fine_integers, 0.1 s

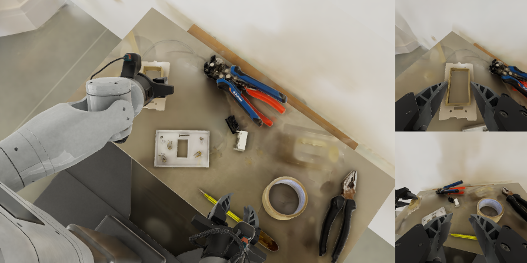R 264 -173 146, 78 27 -57, 16 -96 -24, 38. L 369 149 65, 52 18 -84, 55 -81 17, 46. Camera 133 -180 1105, 20 16 -97, 63 -78 0
26356,-17326,14645,-25483,-521,-12745,3814,36924,14949,6508,-28525,-9545,-8940,4609

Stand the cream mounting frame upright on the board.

27190,-16058,14313,-24330,522,-11901,3750,36569,13980,7736,-29989,-10094,-9514,66
